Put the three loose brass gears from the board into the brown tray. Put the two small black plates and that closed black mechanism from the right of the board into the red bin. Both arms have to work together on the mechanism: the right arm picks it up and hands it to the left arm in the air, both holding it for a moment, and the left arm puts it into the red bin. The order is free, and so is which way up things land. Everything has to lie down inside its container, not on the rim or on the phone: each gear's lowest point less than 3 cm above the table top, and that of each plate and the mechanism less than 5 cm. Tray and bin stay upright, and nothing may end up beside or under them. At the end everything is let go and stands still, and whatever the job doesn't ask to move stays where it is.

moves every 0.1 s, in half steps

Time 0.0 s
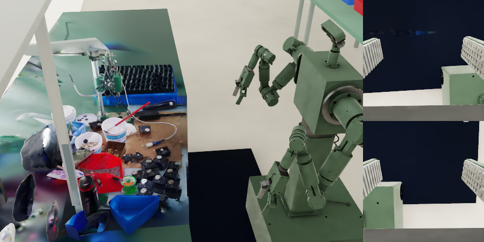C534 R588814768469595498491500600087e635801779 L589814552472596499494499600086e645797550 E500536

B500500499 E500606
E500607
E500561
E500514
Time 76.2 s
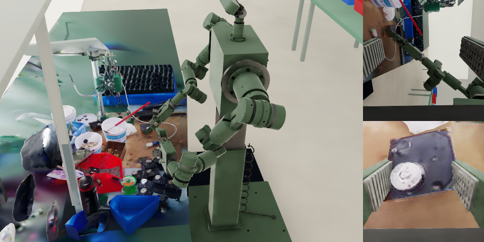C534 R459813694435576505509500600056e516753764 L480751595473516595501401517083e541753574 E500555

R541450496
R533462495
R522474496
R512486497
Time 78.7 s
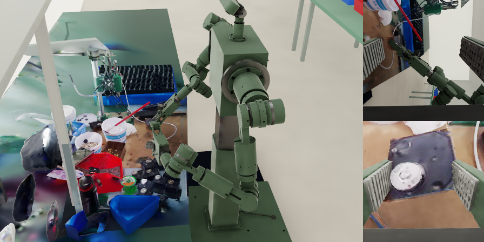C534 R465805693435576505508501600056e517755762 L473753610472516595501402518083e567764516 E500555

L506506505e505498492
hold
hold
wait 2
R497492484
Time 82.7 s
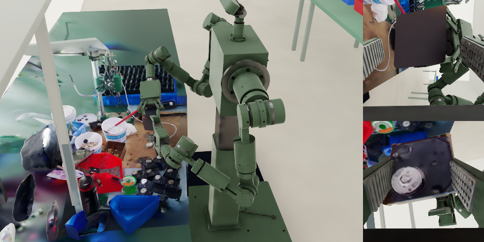C534 R472758627504549413599484496056e528757714 L472755626472517595501402518083e565766524 E500555

L490504541
L491504533
L494502518500502502494
L500498504500502502494
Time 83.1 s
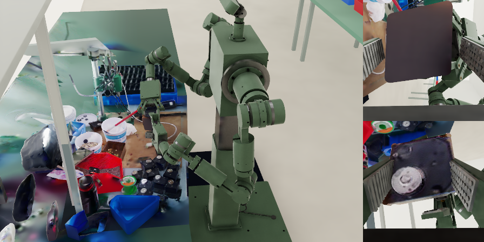C534 R472758627504549413599484496056e528757714 L471756631473517595501402518081e563767528 E500555

L500498500500500500494
L500500500500500500487
L500500500500500500487
L500500500500500500487
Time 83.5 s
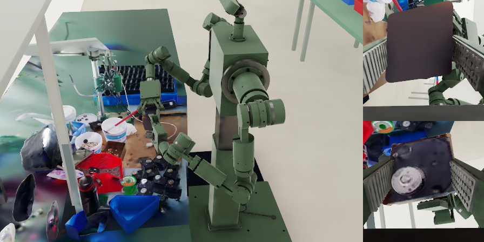C534 R472758627504549413599484496056e528757714 L471756631473517595501402518063e563767528 E500555

L500500500500500500487
L500498500500500500487
L500498500500500500487
L500498502502500500487
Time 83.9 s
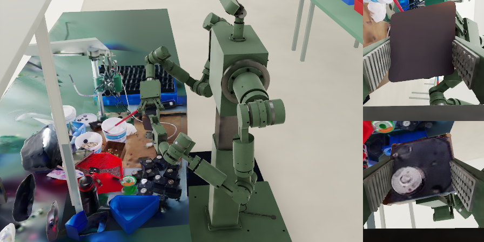C534 R471758627504549413599484496056e528757714 L471756631473517595501402518057e563767528 E500555

L500498502502500500494
L500498500500500500494
L500496500500500500494
L500496500500500500504
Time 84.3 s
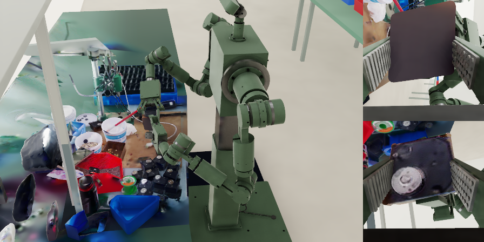C534 R471758627504549413599484496057e528757714 L471756631473517595502402518057e563767528 E500555

hold
hold
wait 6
R500500500500500500529
R500500500500500500529
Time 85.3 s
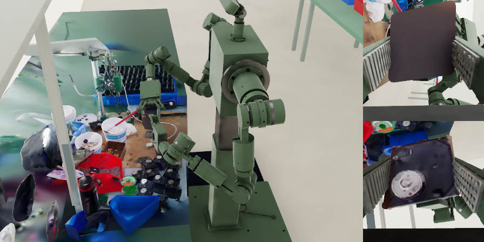C534 R472758627504549413599484496070e528757714 L471755631473516595502402517057e563767528 E500555

R500500500500500500523
R500500500500500500506
hold
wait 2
R499494512
